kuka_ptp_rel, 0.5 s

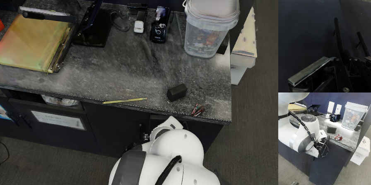R joints -6 62 6 -106 -12 194 -9, 666 33 116, 40 10 -91, -25 97 0, 13. Camera 228 6 1110, 54 14 -83, 24 -97 0

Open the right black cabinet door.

PTP_REL {A1 -6.94, A2 -5.80, A3 1.77, A4 -9.53, A5 -6.40, A6 -4.80, A7 -5.82}
GRIP(0.0)
